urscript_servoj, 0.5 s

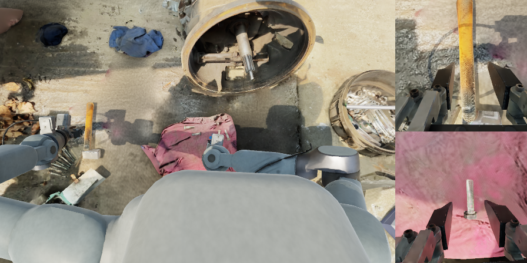R joints -30 66 -67 91 115 2 65, 242 -23 22, 12 0 -99, -9 -100 -1, 38. L joints -15 -9 114 -88 -101 -5 -5, 333 537 121, 46 3 -89, 7 -100 0, 37. Camera 95 33 1187, 22 1 -97, 5 -100 0
servoj([-0.5195, 1.1599, -1.1738, 1.5847, 2.0048, 0.0380, 1.1365]) # right
rq_move(160) # right
servoj([-0.2677, -0.1551, 1.9820, -1.5391, -1.7580, -0.0794, -0.0912]) # left
rq_move(161) # left

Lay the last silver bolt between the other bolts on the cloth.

servoj([-0.5283, 1.1824, -1.1816, 1.5215, 1.9989, 0.0234, 1.1050]) # right
rq_move(255) # right
rq_move(160) # left
